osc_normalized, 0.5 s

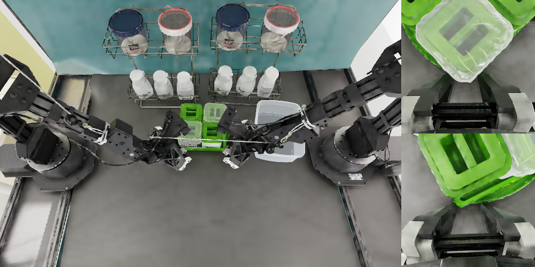R 36 -89 23, 24 45 -86, 89 -46 1, 34. L 39 68 25, 42 -43 -80, -74 -67 -2, 33. Camera -258 -1 701, 45 0 -89, -2 -100 -1

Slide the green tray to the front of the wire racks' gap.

[0.047, 0.000, 0.001, 0.004, -0.012, -0.018, -0.09, 0.038, 0.015, 0.000, 0.001, -0.002, 0.001, -0.02]
